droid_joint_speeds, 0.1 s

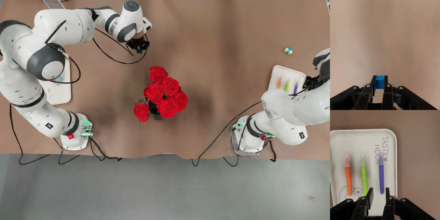R joints -70 -10 15 -157 5 147 -40, 221 -850 113, 0 0 -100, -33 -94 0, 29. L joints -39 21 -2 -116 2 135 -38, 455 150 109, -1 4 -100, -7 -100 -4, 19. Camera -158 -11 1122, 23 0 -97, 1 -100 0

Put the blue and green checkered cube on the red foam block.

[0.00, 0.00, 0.00, 0.00, 0.00, 0.01, 0.00, 0.67, 0.14, -0.25, 0.02, -0.33, 0.01, 0.07, 0.25, 0.99]
